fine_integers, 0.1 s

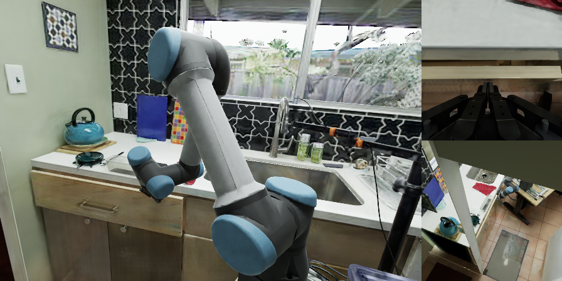R 541 -37 189, 21 -45 -87, -90 -44 1, 1. Camera -123 483 703, 59 -76 -27, -78 -62 7
54052,-3670,18868,23687,-14814,6198,135

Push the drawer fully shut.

54374,-4179,18901,23685,-14829,6280,0
